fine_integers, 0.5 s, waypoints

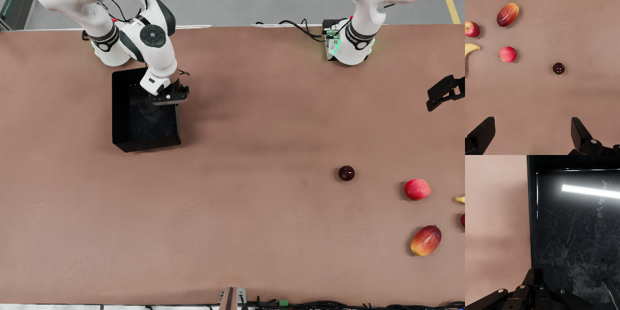R 297 -217 114, 1 -5 -100, 15 -99 5, 5. L 538 497 512, 0 6 -100, 2 -100 -6, 89. Camera 846 30 1064, -33 -2 -94, -1 100 -2
29690,-21670,11411,30837,2358,171,453,53826,49719,51180,-30831,-355,52,8930

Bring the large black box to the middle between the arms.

34664,-13443,11281,29194,10429,271,5,54467,47043,33530,-30994,3139,52,8931
